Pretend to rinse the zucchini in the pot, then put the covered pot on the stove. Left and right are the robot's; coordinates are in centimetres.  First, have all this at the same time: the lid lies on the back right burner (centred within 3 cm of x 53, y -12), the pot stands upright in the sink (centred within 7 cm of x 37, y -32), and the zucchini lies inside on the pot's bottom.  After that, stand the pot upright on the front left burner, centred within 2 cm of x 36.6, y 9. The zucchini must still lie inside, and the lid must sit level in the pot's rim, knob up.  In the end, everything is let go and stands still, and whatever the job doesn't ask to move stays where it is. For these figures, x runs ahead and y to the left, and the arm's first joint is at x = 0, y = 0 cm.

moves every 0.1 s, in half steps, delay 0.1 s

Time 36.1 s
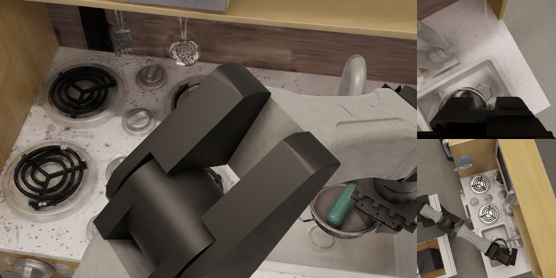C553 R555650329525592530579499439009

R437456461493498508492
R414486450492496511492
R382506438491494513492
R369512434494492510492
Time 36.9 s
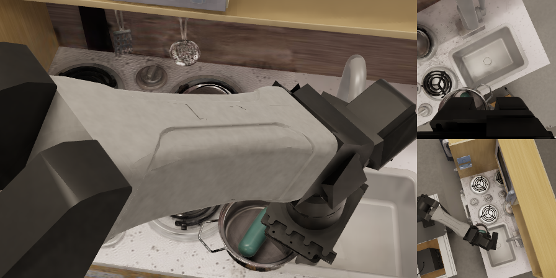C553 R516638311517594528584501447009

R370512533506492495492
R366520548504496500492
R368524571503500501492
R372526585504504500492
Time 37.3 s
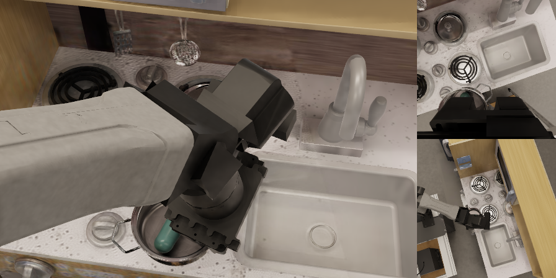C553 R495637317515594531589500455009

R374528593504506500492
R375530592504510503492
R379532590502512504492
R382536596499512503492
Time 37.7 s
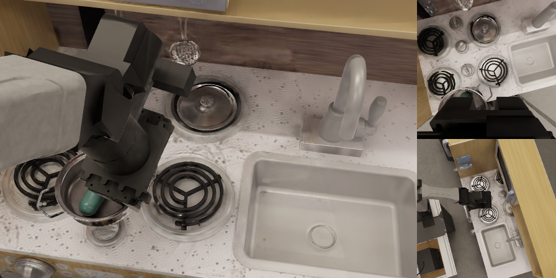C553 R472638330513594533592500462008

R401532591501512502492
R417530581503512501492
R443542558503514501492
R461554545500514500492
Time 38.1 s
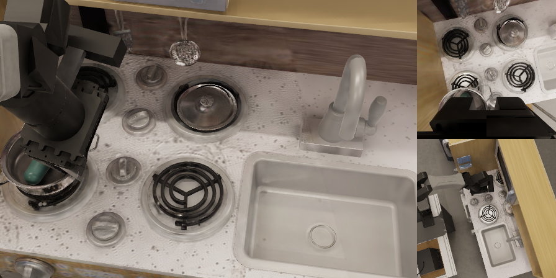C553 R456640342513593534593501463008

R481570531498512501492
R489576527498510501492
R496574524502508499492
R496572520502506499492
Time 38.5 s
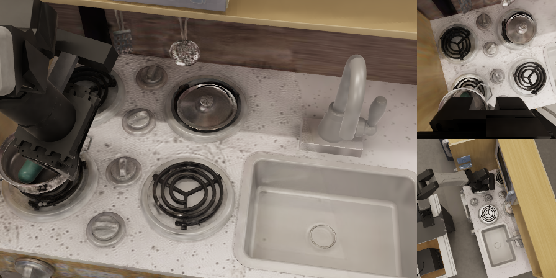C553 R454646345514594532592500460008

R496562511
R495554503
R495546498496506502492
R494544496496504502492
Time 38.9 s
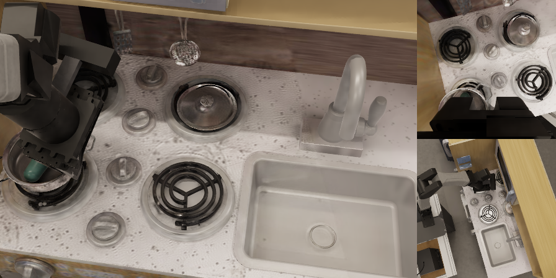C553 R454649347514593535592501460008

R495544494494504501492
R494544492494504501492
R496538491494504501492
R497524495
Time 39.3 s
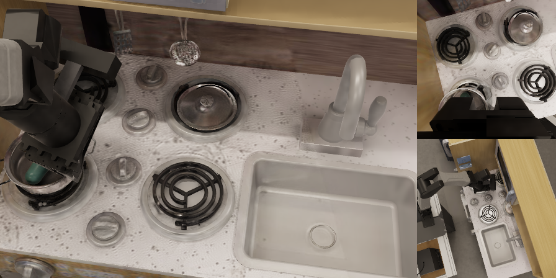C553 R453653346514593533591500459008

R501508502
R501498506
R500498504
hold
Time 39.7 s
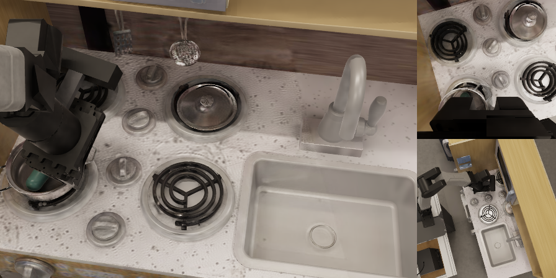C553 R453654346515593533591500458008

hold
hold
R500500500498500501523
R500500500498500501523
R500500500498500501521
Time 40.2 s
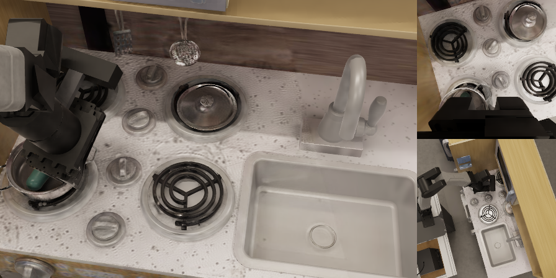C553 R453654346515593533591500458031

hold
hold
hold
hold
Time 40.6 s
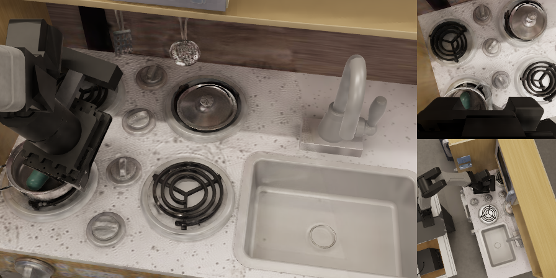C553 R453654346515593533591500458031

hold
R499484498
R500470496
R499446494
R501424493
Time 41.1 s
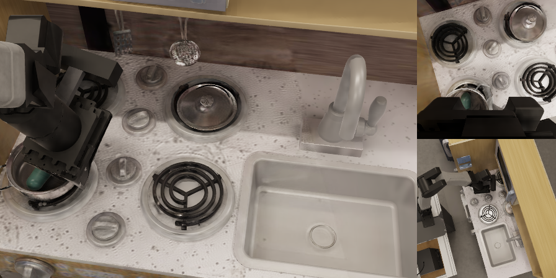C553 R453652346515594531591500458031

R510420498506498499500
R519424502514496496500
R541444512525492493500
R563462521532488487500
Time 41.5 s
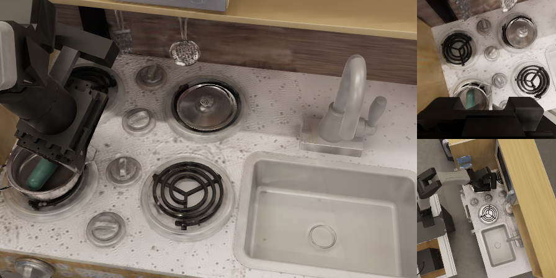C553 R454644348515592536591501459031

R594474535545486483500
R610476550557482480500
R614470568569478477500
R612458582576474473500
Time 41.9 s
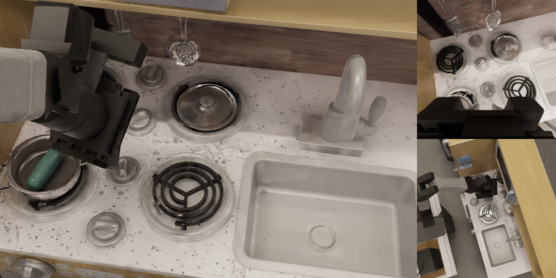C553 R469646350520584551592501461031

R608446593581470471500
R610440596585470469500
R601448592579470470500
R590464579570472469500
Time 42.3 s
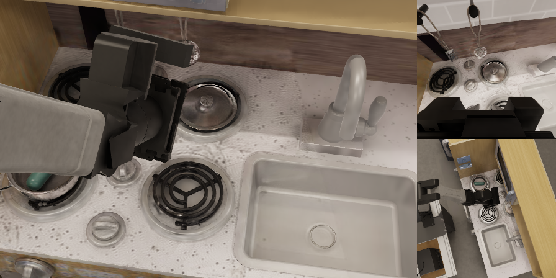C553 R489643363522556580595504470031

R563482568556474474517
R545488563549478477517
R526488554540482481520
R519486551533488485510
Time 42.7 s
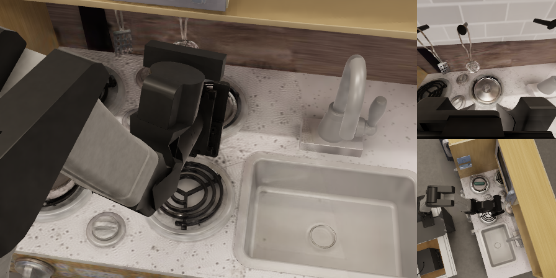C553 R495649370518541589598503478057

R517468541526492485507
R516458530523494487500
R513458518518496487500
R510468511513496490500
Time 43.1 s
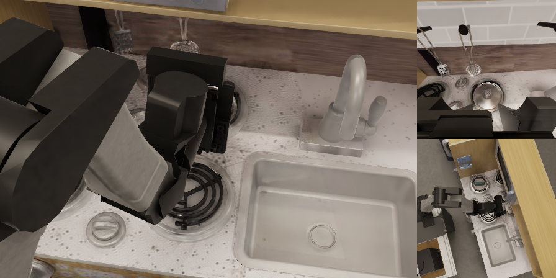C553 R496647373518535592598502480060

R510476506509496491500
R509480505507496492500
R508484503506498495500
R507488501505498496500
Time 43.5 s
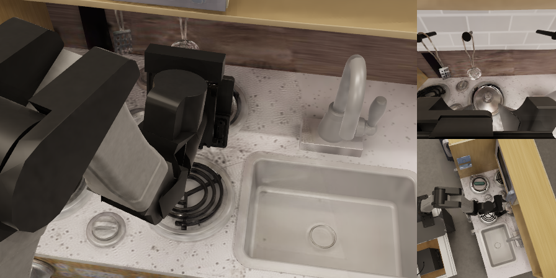C553 R496646374518532593598500481060

R506492499
R502496499
hold
hold
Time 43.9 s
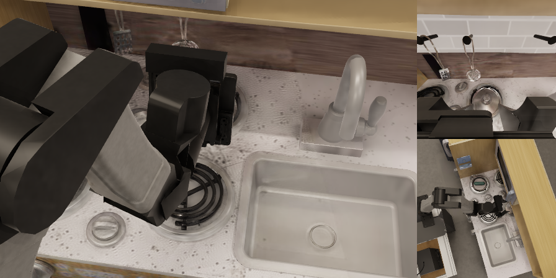C553 R497645374517530594598499482060

hold
R502502510
R506504522
R508506536500502500491
R510518544496502502491
R505534539493502503494
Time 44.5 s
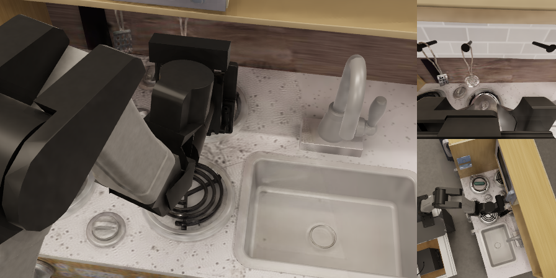C553 R500641380518525595598498482048

R505544533489502505500
R495556518484502508500
R490562507480502509500
R484566499478502510500
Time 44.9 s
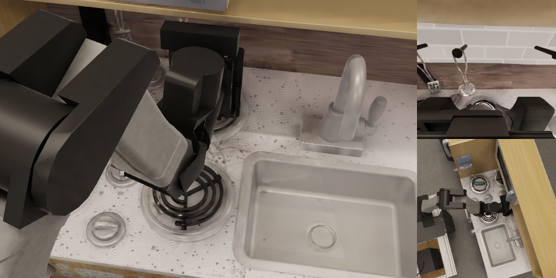C553 R503642385518524595598497482045

R484568494477502508500
R483560492479502508500
R485552492483502506500
R486544493485502505500
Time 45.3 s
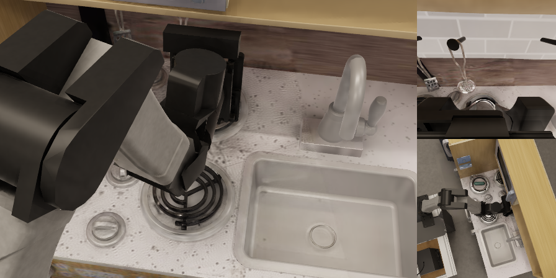C553 R502646385517528594598498482045

R487540495485502505500
R487540495486502504500
R487540495487504506500
R488536493487502506500
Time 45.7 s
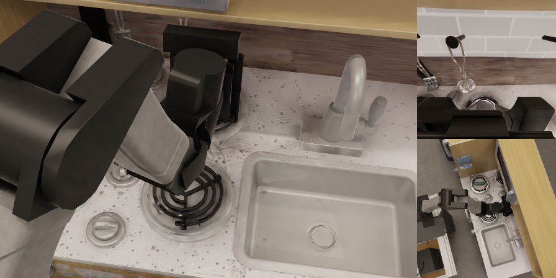C553 R501648385517531593598499482045

R492526493491502504500
R498510496
hold
hold
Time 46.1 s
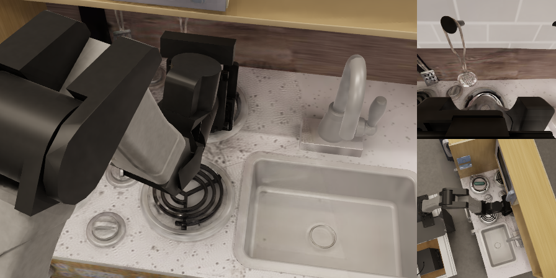C553 R500651384518535592598499481045

hold
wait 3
R501498502500500500495
R500498500500500500495
R500498500500500500490
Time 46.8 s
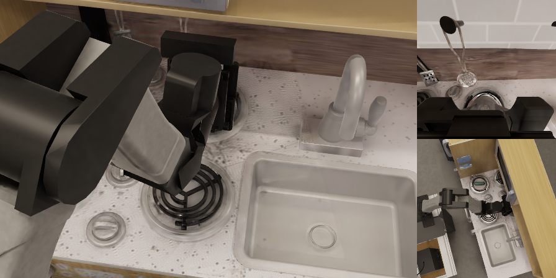C553 R500651384518534592598499481038

R500500500500500500490
R500500500500500500490
R500500500500500500490
R500500500500500500490
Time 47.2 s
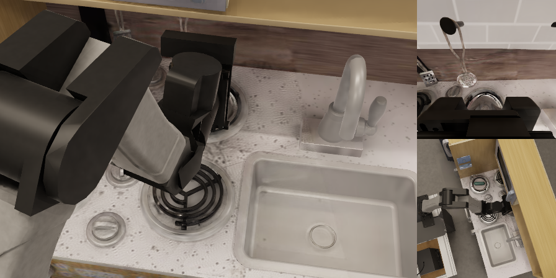C553 R500651384518534592598499481020

R500500500500500500490
R500500500500500500491
R500500500500500500495
R500500500500500500492
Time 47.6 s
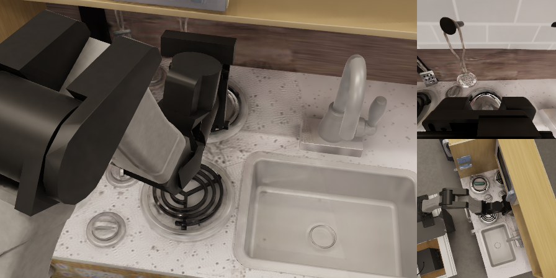C553 R500651384518534592598499481017

R500500500500500500495
R499500498500500500495
R499488498500500500505
R499476498
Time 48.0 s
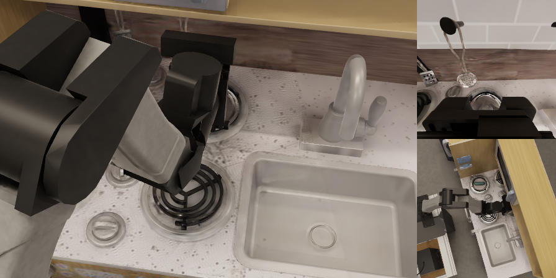C553 R500651384518534592598499481017

R497466488
R496458478
R488450455
R483442435
R469438429505494497500
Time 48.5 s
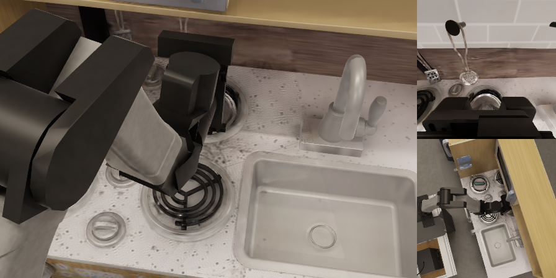C553 R497648377517538591598500481017

R456436435507488497500
R430436436510478498500
R409434434514470496500
R392432430515466495500
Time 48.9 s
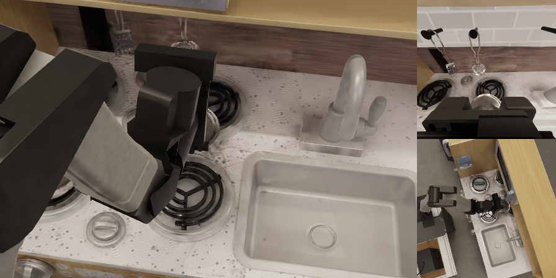C553 R490645366512539591599502486017

R377426432519460493500
R372428439521462492500
R375432442523466492500
R382446443523474493500
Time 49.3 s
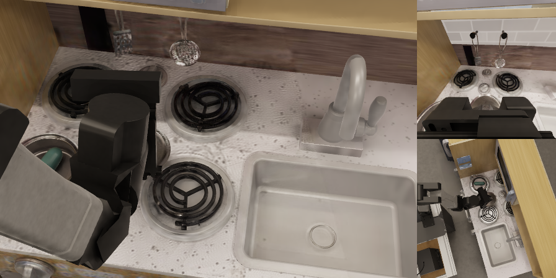C553 R467639353495537593600503505017

R386460441522480494500
R397470447521488497500
R410474454522498499500
R439470469522504501500
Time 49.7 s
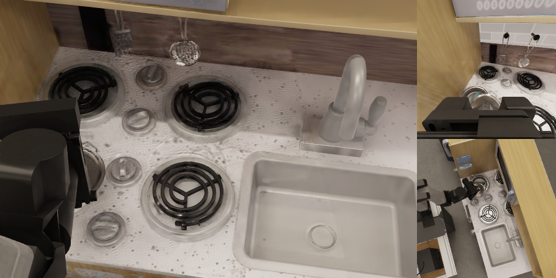C553 R448640343484536592599501517017

R462466480522510501500
R492458497522512501500
R507454506522512501500
R511458508521510501500
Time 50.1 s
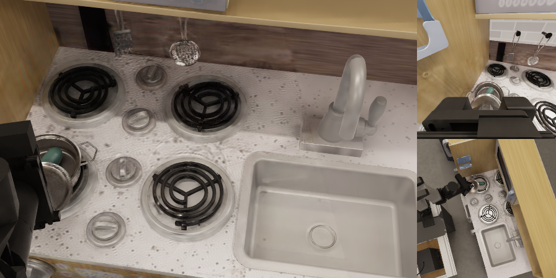C553 R443640340485535593599500516017

R509464505519506502500
R505468502517504503500
R503472501514502502500
R503474501512502501500
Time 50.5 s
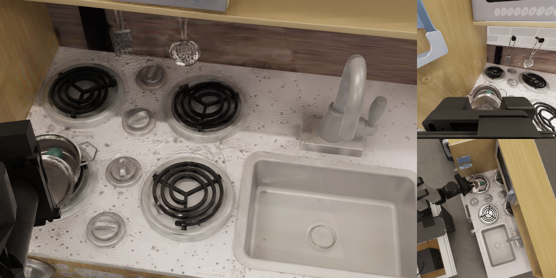C553 R444638340487531594599500514017

R503478505510502502500
R502486504507502501500
hold
R501504497
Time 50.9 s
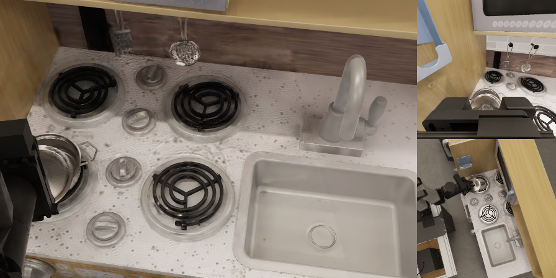C553 R444634341488525596599499513017

R501508497
R501508497
R501508497
R499508498
R498508496
R501506497
R501506497
R499506498
R497508508
R498510519
R495510536
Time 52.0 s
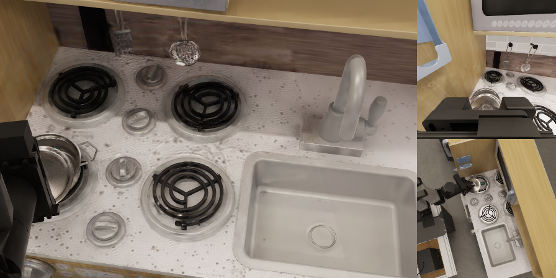C553 R444638341488530595599500513017

R493498554
R490482569511500499500
R491476570513500500500
R492480557512500501500
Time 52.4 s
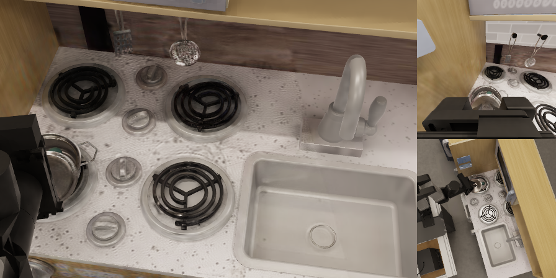C553 R443641346488532594599500513017

R494488543507500501500
R494494529504498500500
R494496525502498499500
R495498522
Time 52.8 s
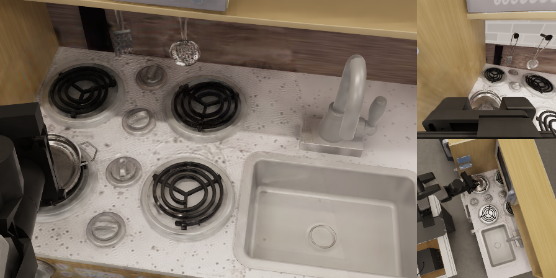C553 R443642349488533594599500512017

R494500520500498500500
R495506518497498499500
R495504518
R495506513
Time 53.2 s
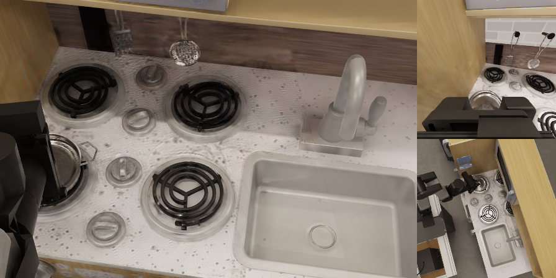C553 R443643351488533594599500512017

R494504512
R495504509
R495504509
R495504509
R495504509
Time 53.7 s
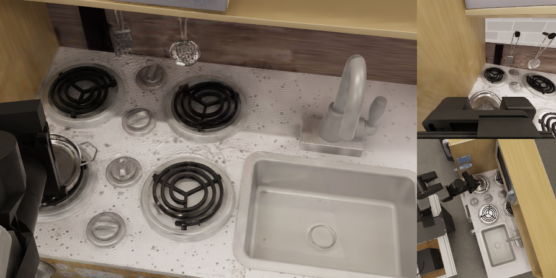C553 R443643351488533594599500512017

R494504507
R496504502
R498504501
hold
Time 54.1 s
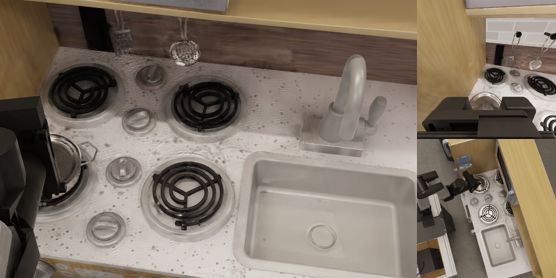C553 R443643352488533594599500513017

hold
hold
hold
hold
R499502498497500499522
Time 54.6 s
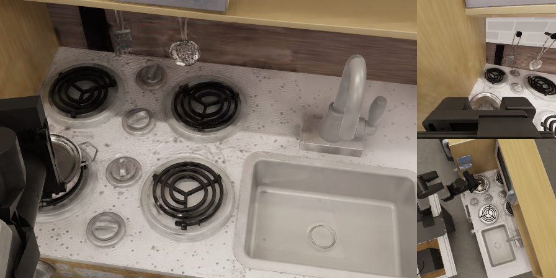C553 R443643352488533594599500513017

R499502498497500499522
R499500498499500498514
R501492502
R502490504
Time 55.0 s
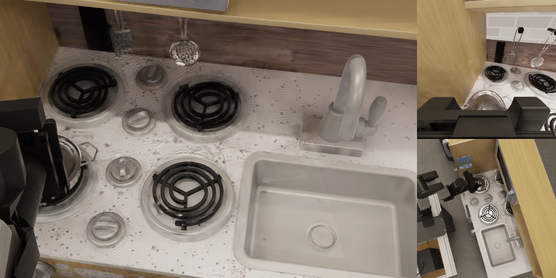C553 R442645351488536593599500513037

R502490504
R502490504
R502490504
R502478504
R502466504
R502456499
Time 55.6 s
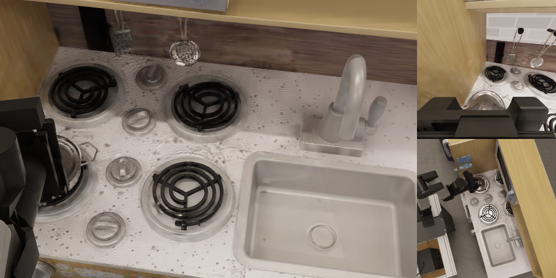C553 R443643352488535593599499513037

R501458493
R503472470
R507486448494500501500
R519488414485500501505
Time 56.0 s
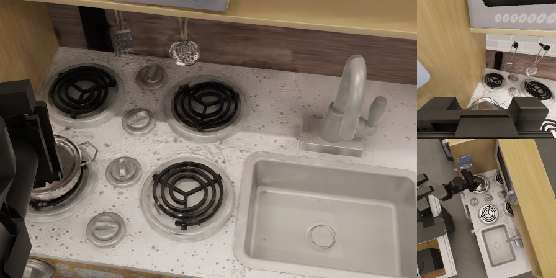C553 R443633351488529595599499513037

R530490386475500499505
R537490381466500498509
R540502384457498498506
R526540397448496498506
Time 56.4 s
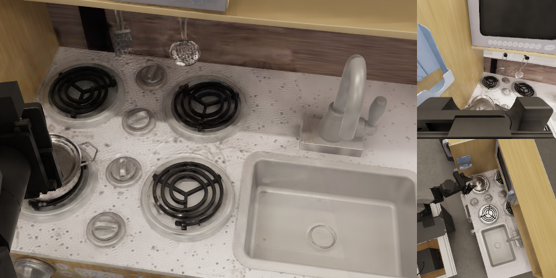C553 R450620337492530595599496510047

R513554414447494501500
R498556439458492504500
R496546458471494505500
R495530476482496504500
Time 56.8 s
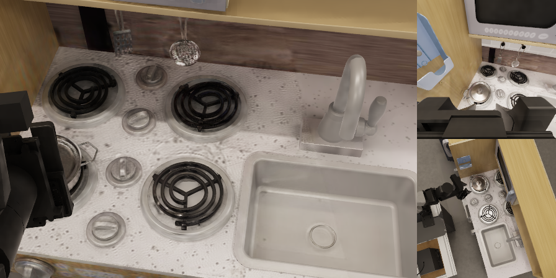C553 R451626329491546588599497512048

R496514486491496504500
R497506493495496504500
R498502496
hold
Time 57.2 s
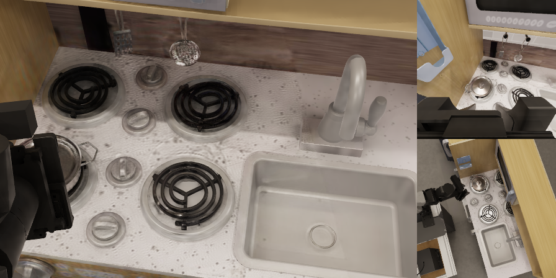C553 R450627327489548587599499513048

hold
R498496501
R501496502
hold
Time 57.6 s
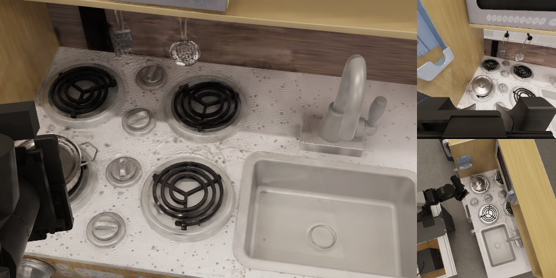C553 R450627327488549587599500514048

hold
hold
hold
hold
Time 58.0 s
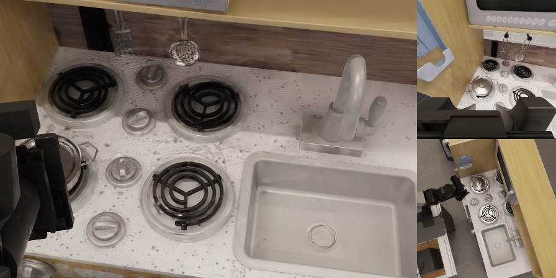C553 R450627327488548587599500514048

hold
hold
hold
hold
